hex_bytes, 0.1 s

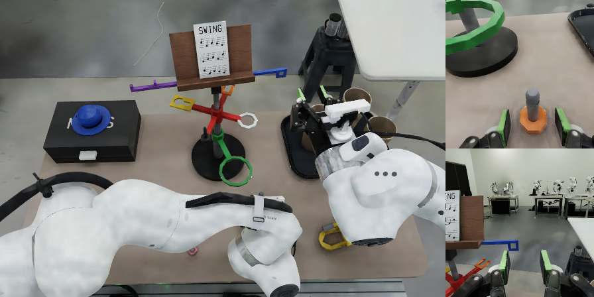R 191 564 506, -16 0 99, 99 1 16, 45. L 106 966 418, -6 50 86, 100 0 8, 62. Camera 982, -1 84 54, 100 1 0

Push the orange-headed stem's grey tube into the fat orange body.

8008008008008008007BA7FD8017FC800800800569
